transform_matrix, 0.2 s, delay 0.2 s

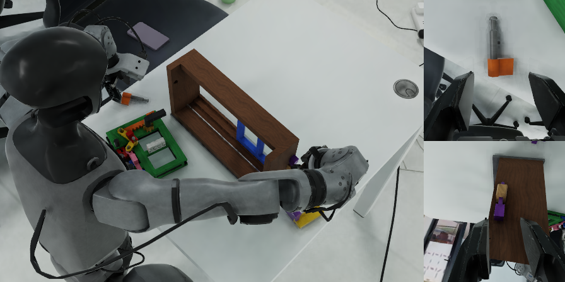R 343 -232 151, 18 56 -81, -98 10 -16, 32. L 268 245 37, 10 -17 -98, -86 -50 0, 57. Camera -168 -475 1054, 40 38 -84, 69 -72 0
right matrix: 0.011 -0.983 0.184 0.343 -0.825 0.095 0.557 -0.232 -0.565 -0.158 -0.810 0.151; gripper: 0.032
left matrix: 0.493 -0.865 0.096 0.268 -0.848 -0.502 -0.168 0.245 0.194 0.001 -0.981 0.037; gripper: 0.057

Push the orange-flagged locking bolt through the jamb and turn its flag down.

right matrix: 0.011 -0.983 0.185 0.343 -0.825 0.096 0.557 -0.233 -0.565 -0.159 -0.810 0.151; gripper: 0.033
left matrix: 0.493 -0.864 0.097 0.268 -0.849 -0.503 -0.162 0.244 0.189 -0.002 -0.982 0.020; gripper: 0.058
